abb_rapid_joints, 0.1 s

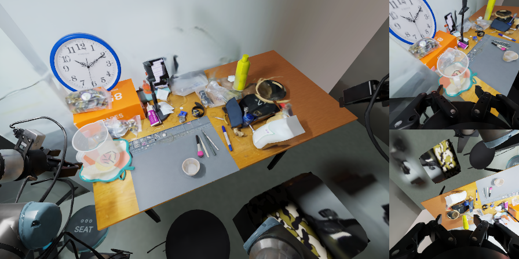R joints 46 -126 109 -95 -71 -42, 375 -364 439, 48 -1 -88, -2 100 -2, 88. L joints 94 -126 148 -142 -98 -152, 328 423 205, 51 -11 -85, -41 -90 -13, 88. Camera 71 -4 750, 58 3 -82, 4 -100 -2
T_ROB_R: MoveAbsJ [45.6,-126.4,109.4,-94.7,-70.8,-42.4], vmax, fine, tool0;
T_ROB_R: g_MoveTo 87.6;
T_ROB_L: MoveAbsJ [93.9,-126.3,147.5,-141.6,-98.0,-151.8], vmax, fine, tool0;
T_ROB_L: g_MoveTo 87.6;

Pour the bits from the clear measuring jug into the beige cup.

T_ROB_L: MoveAbsJ [94.5,-125.5,148.7,-143.6,-98.4,-156.5], vmax, fine, tool0;
